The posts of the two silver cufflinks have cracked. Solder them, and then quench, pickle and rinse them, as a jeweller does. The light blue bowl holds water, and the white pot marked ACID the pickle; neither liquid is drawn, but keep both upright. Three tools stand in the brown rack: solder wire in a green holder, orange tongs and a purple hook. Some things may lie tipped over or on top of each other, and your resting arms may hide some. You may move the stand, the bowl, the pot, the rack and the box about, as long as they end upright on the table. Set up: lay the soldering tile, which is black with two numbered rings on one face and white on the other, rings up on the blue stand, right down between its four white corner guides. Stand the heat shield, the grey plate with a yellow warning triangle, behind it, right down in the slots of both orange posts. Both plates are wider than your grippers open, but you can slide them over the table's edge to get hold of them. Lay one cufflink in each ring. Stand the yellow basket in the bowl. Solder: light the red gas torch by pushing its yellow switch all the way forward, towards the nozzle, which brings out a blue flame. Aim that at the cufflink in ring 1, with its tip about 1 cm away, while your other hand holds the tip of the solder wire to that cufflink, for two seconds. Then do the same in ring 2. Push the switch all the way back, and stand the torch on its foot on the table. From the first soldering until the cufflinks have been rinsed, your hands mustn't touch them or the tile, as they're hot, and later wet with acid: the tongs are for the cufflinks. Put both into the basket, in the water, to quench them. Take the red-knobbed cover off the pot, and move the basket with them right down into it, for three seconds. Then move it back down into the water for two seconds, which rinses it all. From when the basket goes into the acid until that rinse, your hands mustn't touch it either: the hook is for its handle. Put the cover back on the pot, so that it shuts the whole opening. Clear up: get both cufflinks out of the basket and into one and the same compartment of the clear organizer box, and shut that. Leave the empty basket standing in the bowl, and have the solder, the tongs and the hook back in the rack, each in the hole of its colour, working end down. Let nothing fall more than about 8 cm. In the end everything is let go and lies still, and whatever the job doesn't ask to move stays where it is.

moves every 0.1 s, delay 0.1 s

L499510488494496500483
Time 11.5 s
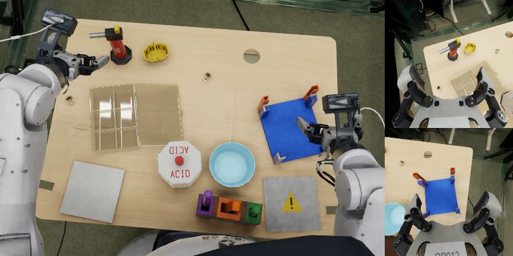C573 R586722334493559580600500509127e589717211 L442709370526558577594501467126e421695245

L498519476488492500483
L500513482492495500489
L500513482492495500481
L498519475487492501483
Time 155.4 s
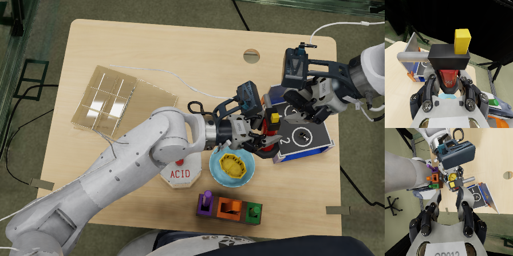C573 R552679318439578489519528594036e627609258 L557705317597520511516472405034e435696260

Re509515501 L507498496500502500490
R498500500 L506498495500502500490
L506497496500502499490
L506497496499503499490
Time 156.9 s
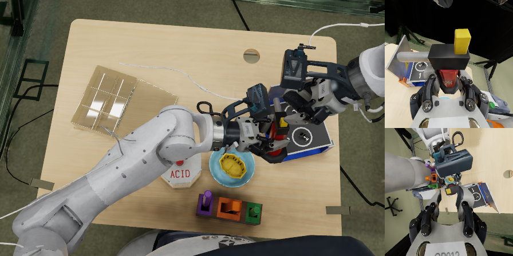C573 R552682318440579490521528594036e630616259 L561704314598519505511471405034e438696261

R499516504498501500500e501514509
R499510511e498513511
R498505512
R498503511
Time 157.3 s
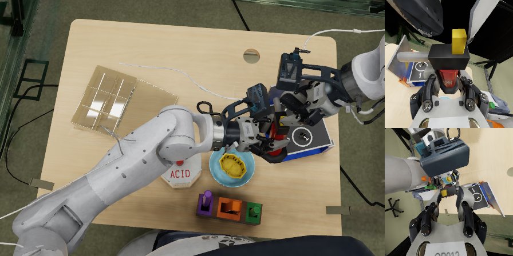C573 R552688320440579490523530593036e631620261 L561704314598519505511471405034e438696261

R498502506
R499501505
R499502506e500509505
R499502507e500511506
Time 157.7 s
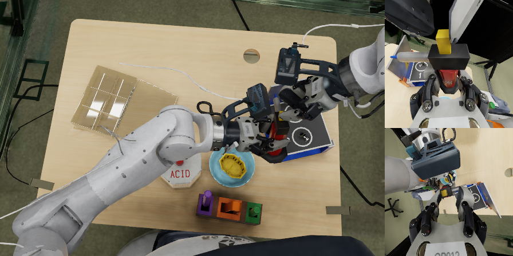C573 R552688323440579490523529593036e629621264 L561704314598519505511471405034e438696261

R498502507
R499502507
R499501505
R499501504
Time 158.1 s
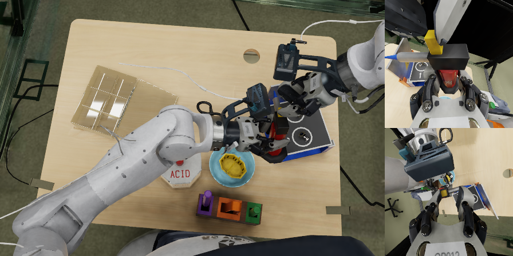C573 R551689325439579489522530593037e629623266 L561704314598519506511471405034e438696261

R500500502500500499495e501505502
R500500502500500500495e501505501
hold
R501500502
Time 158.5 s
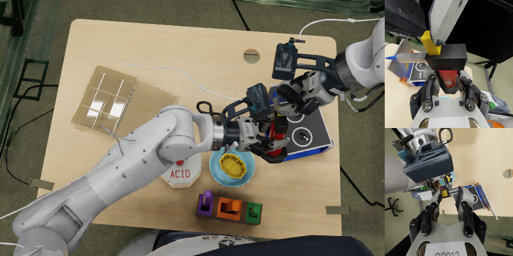C573 R551689326440579489522530593034e629624266 L561704315598519506511471405034e438696261

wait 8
R502482504
R504465506502501501500
R516466505506500507500 L499502501
R527478498507500512500e529522474 L499502502
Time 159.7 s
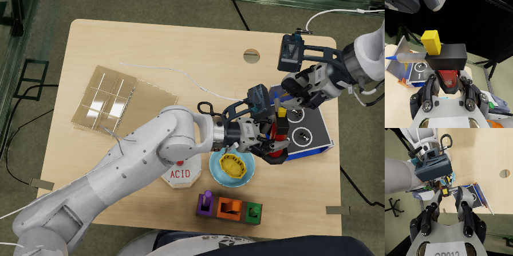C573 R553681327438578490521529593033e630624264 L561704314598518505510471405034e438696261

R529489496505501511500e529528475 L499502502
R522492488507501513500 L499502502
R521494482509501515500 L499502502
R510501473509501515500 L499502502
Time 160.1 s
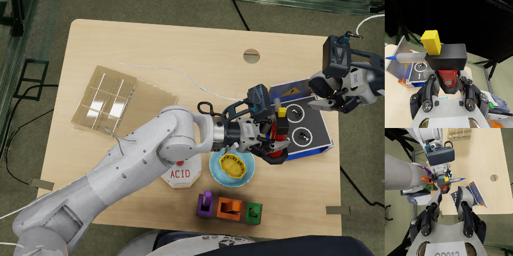C573 R564676324425566499518522596033e641633252 L561704314598518505510471405034e438696261

R496508467509502514500 L499502502
R490508470506501510500e513529465 L499502502
R488508471505501509500
R485509470507501510500
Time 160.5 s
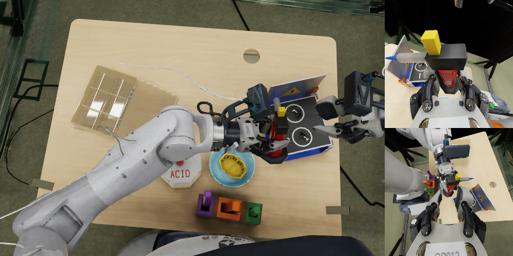C573 R564679314415552509519513597033e649645235 L561704314598519505511471405034e438696261

R485512465507501511500
R484511465507501511500
R485512465506501510500
R485512465506501510500
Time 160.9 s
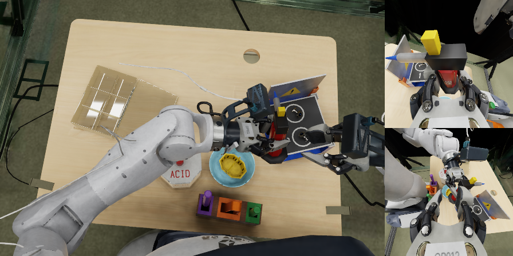C573 R559683302409538517520504598033e650651220 L561704314598519505511471405034e438696261

R486515466506501510500
R486518467505501510500
R487519468504501511500
R491512479501500507500
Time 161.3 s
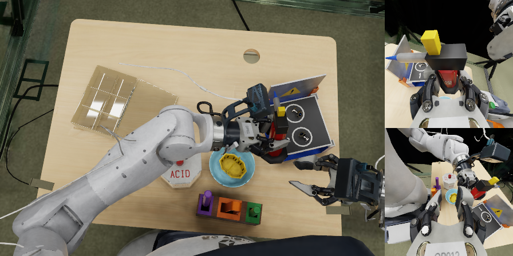C573 R554689289405523522522496597033e649654208 L561704314598519505511471405034e438696261

R495517484499499505500e501495500
R497525484500499505500e502494507
R498534480498498505500
R498522487498499504500
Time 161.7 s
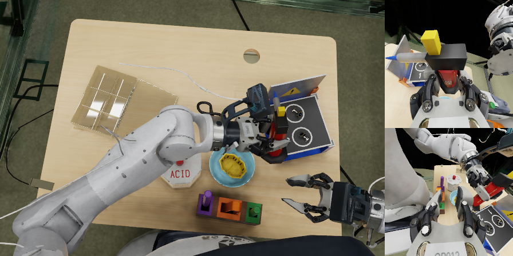C573 R552697282404515522521495598033e649653207 L561704314598519505511471405034e438696261

R500523490497499503500
R501529490498497503500
R502535489497497503500
R501525492497498502500
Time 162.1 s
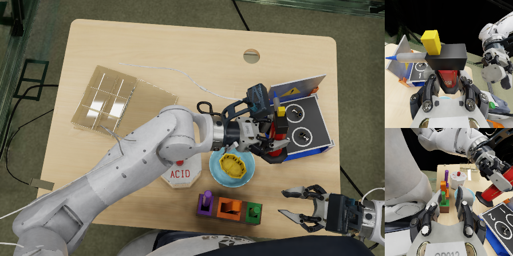C573 R553708278402511519519498598033e650653213 L561704314598519505511471405034e438696261

R501521493497498501500
R501518494
R501518494499499501500
R500514495499499502500
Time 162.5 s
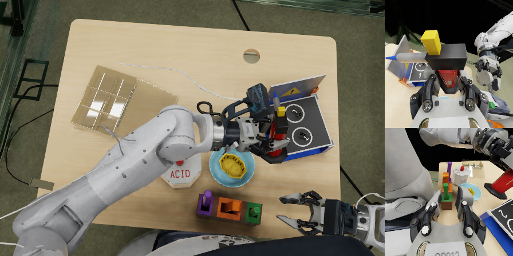C573 R553716276402509517517500598033e650655220 L561704314598519505511471405034e438696261

R500512495
R500510496498499501500
R500508497
R500507498
